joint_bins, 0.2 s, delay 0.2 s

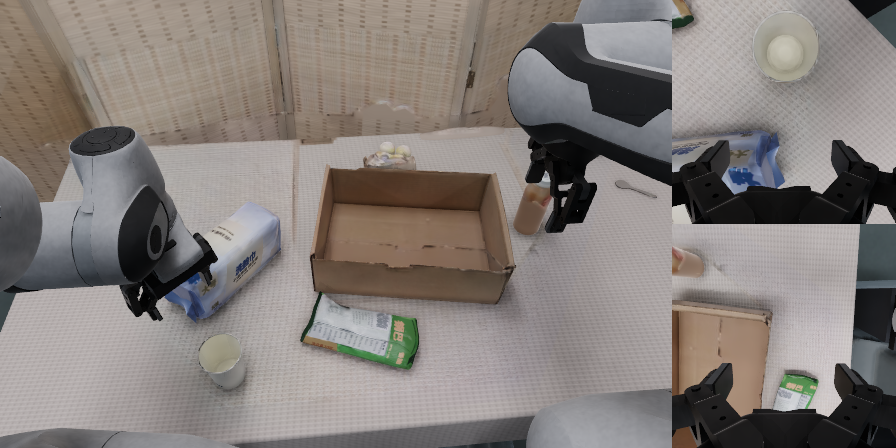R joints 0 -41 -1 -153 0 113 46, 335 -254 319, 1 1 -100, -100 3 -1, 85. L joints -7 -22 16 -167 10 145 93, 335 287 151, 0 0 -100, -65 76 0, 85. Camera -112 44 825, 65 -2 -76, -7 -100 -3

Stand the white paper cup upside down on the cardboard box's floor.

128 128 128 128 128 128 128 255 120 124 132 123 121 121 135 255
